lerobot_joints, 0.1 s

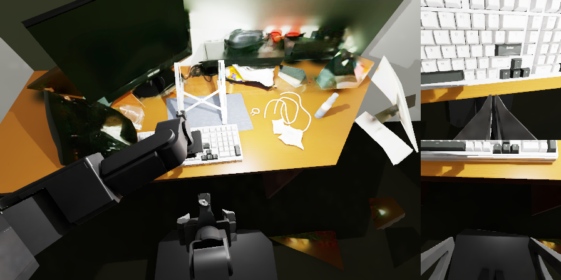R joints 8 5 75 -100 14 -68 60, 294 37 80, 61 7 -79, 11 -99 -1, 91. L joints 28 -22 -62 98 55 64 -67, 479 81 84, 13 -19 -97, 9 -98 20, 4. Torso joints 18. Base. Camera 218 24 624, 50 0 -87, -1 -100 0
{"right_j1.pos": 7.9, "right_j2.pos": 4.9, "right_j3.pos": 74.5, "right_j4.pos": -100.4, "right_j5.pos": 14.0, "right_j6.pos": -67.7, "right_j7.pos": 60.4, "right_grip.pos": 91, "left_j1.pos": 28.3, "left_j2.pos": -21.7, "left_j3.pos": -61.5, "left_j4.pos": 98.3, "left_j5.pos": 54.6, "left_j6.pos": 64.1, "left_j7.pos": -67.5, "left_grip.pos": 4, "t1.pos": 17.7, "forward.pos": 0.0, "left.pos": 0.0, "turn_left.pos": 0.0}

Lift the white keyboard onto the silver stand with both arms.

{"right_j1.pos": 7.9, "right_j2.pos": 4.9, "right_j3.pos": 74.5, "right_j4.pos": -100.4, "right_j5.pos": 14.0, "right_j6.pos": -67.7, "right_j7.pos": 60.3, "right_grip.pos": 91, "left_j1.pos": 28.3, "left_j2.pos": -21.7, "left_j3.pos": -61.5, "left_j4.pos": 98.3, "left_j5.pos": 54.6, "left_j6.pos": 64.1, "left_j7.pos": -67.5, "left_grip.pos": 5, "t1.pos": 17.7, "forward.pos": 9.2, "left.pos": 2.1, "turn_left.pos": 0.0}
